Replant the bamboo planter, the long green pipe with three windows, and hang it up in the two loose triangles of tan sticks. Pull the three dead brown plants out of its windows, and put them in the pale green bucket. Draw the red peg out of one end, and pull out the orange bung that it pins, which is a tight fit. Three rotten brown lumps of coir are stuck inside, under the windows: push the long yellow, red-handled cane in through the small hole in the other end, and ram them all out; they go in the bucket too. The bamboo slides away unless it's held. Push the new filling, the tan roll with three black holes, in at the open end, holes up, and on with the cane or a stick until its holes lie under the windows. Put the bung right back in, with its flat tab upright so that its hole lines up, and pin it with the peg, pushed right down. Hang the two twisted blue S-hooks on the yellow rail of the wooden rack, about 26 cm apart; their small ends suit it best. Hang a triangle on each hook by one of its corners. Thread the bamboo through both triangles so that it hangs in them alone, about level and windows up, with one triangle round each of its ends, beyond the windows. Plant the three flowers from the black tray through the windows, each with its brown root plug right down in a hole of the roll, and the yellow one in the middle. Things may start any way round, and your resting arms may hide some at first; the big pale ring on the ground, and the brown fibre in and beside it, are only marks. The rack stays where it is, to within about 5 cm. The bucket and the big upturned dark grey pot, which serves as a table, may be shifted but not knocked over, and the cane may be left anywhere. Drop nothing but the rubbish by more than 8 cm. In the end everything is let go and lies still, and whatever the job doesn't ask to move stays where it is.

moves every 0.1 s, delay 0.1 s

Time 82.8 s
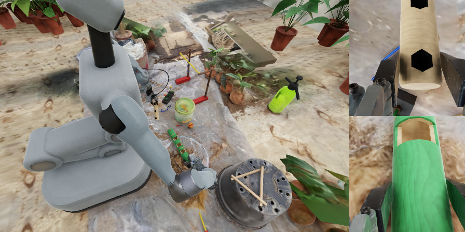C553 R522780358466568565588499547052e508653279 L459757466524596486404525508038e376624496

R498501500 L516516493472482504490
R498501500 L516517493472482503490
R498501500 L515519495473482504490
R498501500 L515519493472482505490
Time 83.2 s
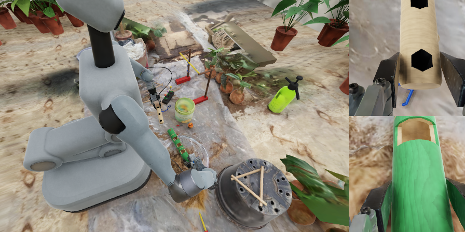C553 R522780358466568565588499547052e508653279 L465763459527584452405516474038e377639490

R498501500 L514524491476484504490
R498501500 L513529489481486503490
R498501500 L509529488489492502490
R498501500 L507528490496497501490
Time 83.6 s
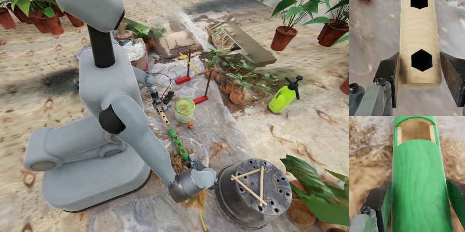C553 R522780358466568565588499547052e508653279 L471772453535566434412500453038e384657481

R498501500 L507522491
R498501500 L505519491
R498501500 L503510496
R498501500 L501503499
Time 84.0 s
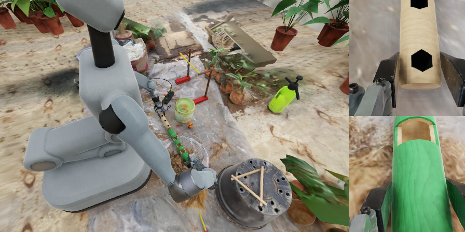C553 R522780358466568565588499547052e508653279 L473780449535565433412498452038e390664476

R498501500
R498501500
R498501500
R498501500
R498501500
R498501500
R498501500 L500500499501500501490
R498501500 L500500498502500501490
R498501500 L500499495503500501490
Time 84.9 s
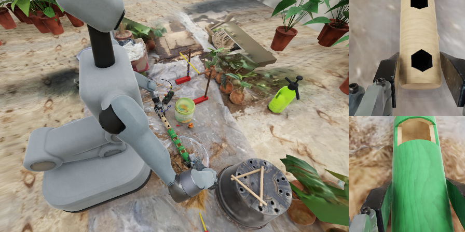C553 R522780358466568565588499547052e508653279 L474781449535566433413498451038e390665476

R498501500 L500499493503500502490
R498501500 L502498490
R498501500 L505498489
R498501500 L504500490
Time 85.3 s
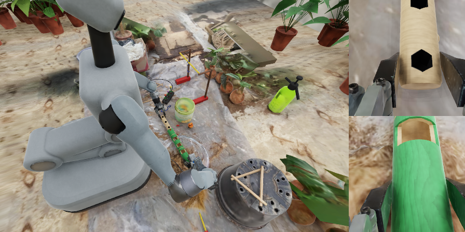C553 R522780358466568565588499547052e508653279 L475780446534569436413498451038e388664476

R498501500 L505500489
R498501500 L504499490
R498501500 L504498490
R498501500 L504498490
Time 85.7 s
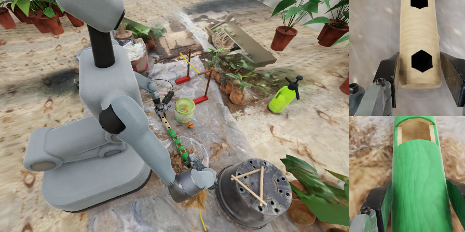C553 R522780358466568565588499547052e508653279 L475781446534570437413498451038e388664476

R498501500 L504497491
R498501500 L504497491
R498501500 L504497491
R498501500 L504497491
R498501500 L504497491
R498501500 L502497495
R498501500 L500496499
R498501500 L498496502
R498501500 L495498508
R498501500 L496499508
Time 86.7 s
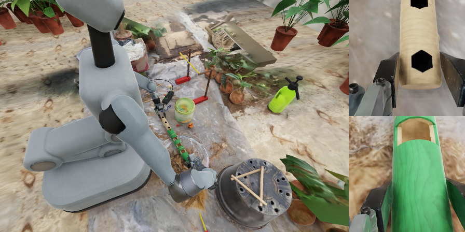C553 R522780358466568565588499547052e508653279 L475780445534569436412498452038e388664476

R498501500 L498500504
R498501500
R498501500
R498501500
R498501500
R498501500
R498501500
R498501500 L502500497
R498501500 L503501494
R498501500 L504501492
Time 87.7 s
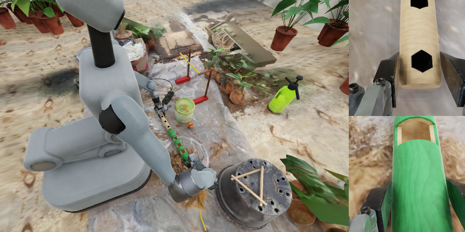C553 R522780358466568565588499547052e508653279 L474780447534569436413498451038e388663476

R498501500 L505501491
R498501500 L505500491
R498501500 L505500490
R498501500 L504500493
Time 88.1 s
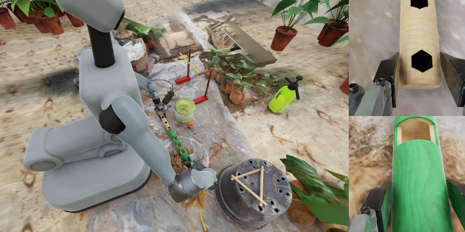C553 R522780358466568565588499547052e508653279 L475780445534569436413498451038e388664476

R498501500 L503500496
R498501500 L501500498
R498501500
R498501500
R498501500
R498501500
R498501500
R498501500
R498501500
R498501500 L506500491
R498501500 L511500482
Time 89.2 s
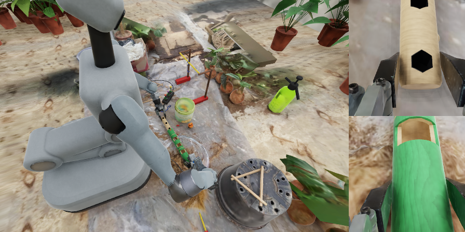C553 R522780358466568565588499547052e508653279 L476780443534569436413498451038e388665475

R498501500 L517498471
R498501500 L518498467501501500490
R498501500 L520498465
R498501500 L522497462
